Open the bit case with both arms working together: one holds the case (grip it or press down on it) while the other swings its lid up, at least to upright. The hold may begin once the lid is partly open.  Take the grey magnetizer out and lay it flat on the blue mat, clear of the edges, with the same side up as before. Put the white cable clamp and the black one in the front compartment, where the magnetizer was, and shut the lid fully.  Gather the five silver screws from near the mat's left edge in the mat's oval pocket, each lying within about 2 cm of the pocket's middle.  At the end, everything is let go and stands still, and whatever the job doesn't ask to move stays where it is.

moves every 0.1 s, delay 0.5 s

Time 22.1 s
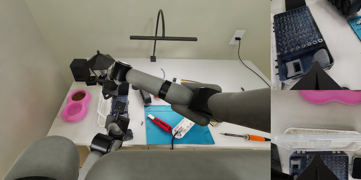C547 R463632357462592498495500600000e547571303 L484649342518558579596507472000e453607224

R498498501 L500506497
R501499501 L500506496
R503501501 L500506496
R503501501 L500506497
R502501501 L500506497
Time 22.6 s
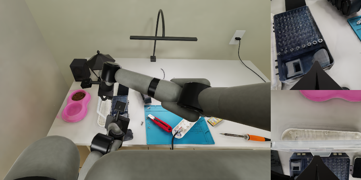C547 R459633356471596498495500600000e539567304 L484649342518558579596507472000e453607224

R502501501 L500506497
L500506497
L500506496
L500506497
L500506497
L500506497
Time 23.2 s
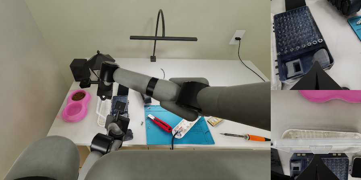C547 R459633356472596499495500600000e539567304 L484649342518558579596507472000e453607224

L500506496
R507497501 L500502498
R514495503500501501500 L500497500
R523494506499502501500 L499493500
R529496505498503501500 L500488502
R539496506499504500514 L500481505
R546497505499504500505 L499476508
R556503503498504500500 L498474512501498500514
R562506501498504500500 L497476514498495500507
R565508500498504499507 L496479514497493500507
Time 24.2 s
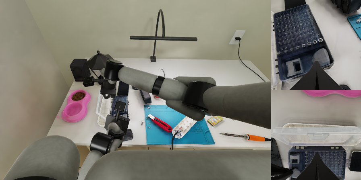C547 R465631357471596499495499600000e545567305 L484649342518561577596507472000e453607225

R564508499498504499507 L496479514497492499500
R563508498498503500507 L496482511496492498509e524509517
R563509497498503500505 L496482511496492498508e527508518
R564509497498504499500 L496484511496492499509
R562508496498504499500 L495485511496492499506
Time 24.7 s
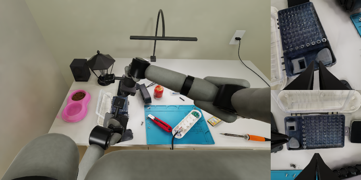C547 R489629359471596501500500600001e566568303 L482646341514568572597506476007e455609227

R561507497498503500500 L494487510497493500508
R562507497499503500500 L494490508497493500505
R562508496498504499506 L495491507497494500506e520502515
R561508495498504500506 L494490508498494501505
R558507496499503500506 L497491508498495500506
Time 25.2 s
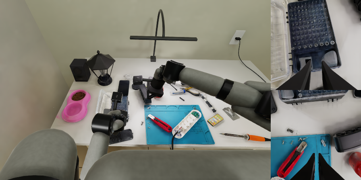C547 R520632359473596500505501600006e588565295 L479644342506577563599501489018e465612234

R557507496499503499500 L498492507498495500500
R546506496 L495494507500496500500
R539505497499503500500 L492497506501497501500
R528504497 L492501506
R522503498 L495503508
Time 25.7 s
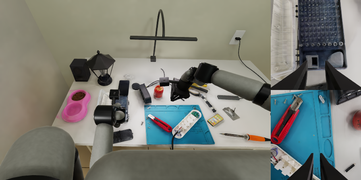C547 R550634358474596500510502599011e604560284 L477644342500584555600500499028e473613240

R517503498 L497501510503499501500e507500502
R514502498499501501500 L497500509e507500502
R510502498 L501494509504499499500
R508501499 L502491509504500499500
R505501499 L501491508503500500500
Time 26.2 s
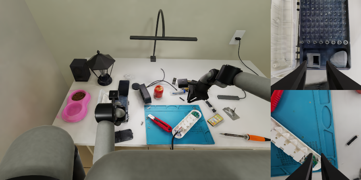C547 R569636358475597501513503599013e610556278 L476647342499586551600500503030e476613242

R502501499 L501490509504500500500
L501490509504500500500
L501490509504500500500
L501492506
L501494505
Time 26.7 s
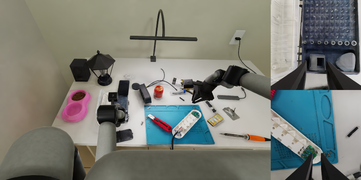C547 R575637357475597500513503599013e612555277 L475650342497587550600501505030e478613242

L500496504
L500497502
L499498501
hold
hold
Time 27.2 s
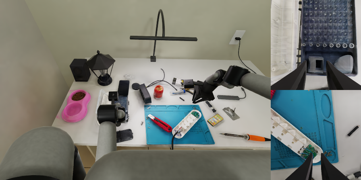C547 R575637357475597500513503599013e612555277 L475649343497586551600500504030e478613242

hold
L500503499500502500500
L500506499500505500500
L499509499499504500500
L498510499
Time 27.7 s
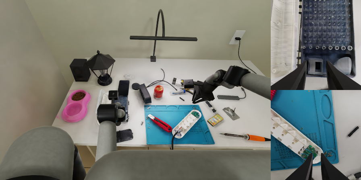C547 R575637357474597500513504599013e612555276 L475648344498585552600500504030e478613242

L498510498
L498513497
L498514496
L499514494497500500487
L499514493497500500487
L500514492496500500493
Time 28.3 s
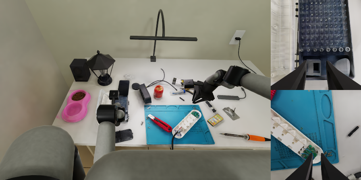C547 R575637357474597500514504599013e612555276 L476648345500584554600500501030e476613242

L500514491496500500500
L500514491496500500500
L500514491496501500500
L500513491496501500500
L500513491496500500500
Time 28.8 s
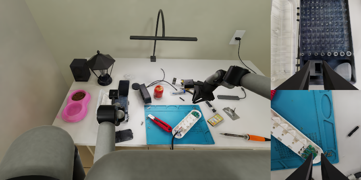C547 R575637357474597500514504599013e612555276 L475648347499583556600500501019e476613242

L500513492496500500500
L500513491496500500500
L500513491496500500500
L500513491496500500500
L500513491496500500500
L500513491496500500500
L500513491496500500500
L500513491496500500500
L500513491496500500500
L500513491496500500500
L500513491496500500500
L501506493496499500500
L501500495496498500500
L499496494496498500500
L498491495497498500500
L498491497499498500512
L498491500500499500512
L498495499500500501512
L498499499500500501506
L499502501
L499504502
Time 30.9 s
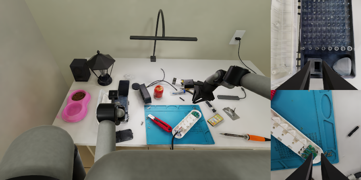C547 R575637357474597500514504599013e612555276 L475648344498585552600500503020e477613243

L499503501
L499502500
hold
L498500500
L498500500
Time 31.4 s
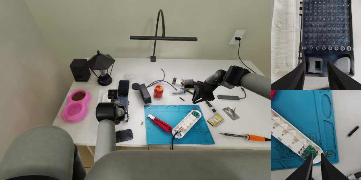C547 R575637357474597500514504599013e612555276 L475647345498585552600500504034e478613243

L498500501
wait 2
L500503499
L500505498
L500508497
L500509498
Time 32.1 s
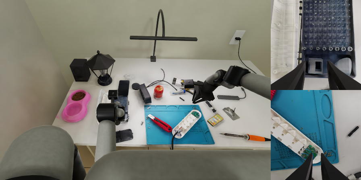C547 R575637357474597500514504599013e612555276 L475648344498585552600500504034e478613243

L500506499
L501505498
L502504499
L502505499
L500504499
L500503499500500500483
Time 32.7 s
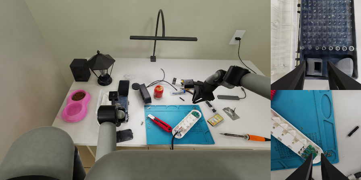C547 R575637357474597500514504599013e612555276 L475650344498585553600500504034e478613242

L500502499500500500483
L500502499500500500491
L500502499500500500493
L500501499500500500493
L500501499499500500493
